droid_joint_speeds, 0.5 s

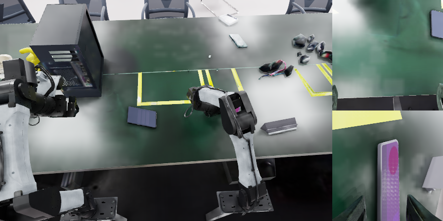R joints 19 136 98 -66 57 39, 424 -316 38, 14 -84 -53, -29 -55 78, 42. L joints 13 77 98 -84 5 12, 274 357 306, 46 1 -89, 0 -100 -1, 98. Camera -109 17 837, 56 -3 -83, -5 -100 0

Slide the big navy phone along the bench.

[0.02, 0.00, 0.11, -0.14, 0.01, 0.02, 0.55, 0.00, 0.00, 0.00, 0.00, 0.00, 0.00, 0.00]
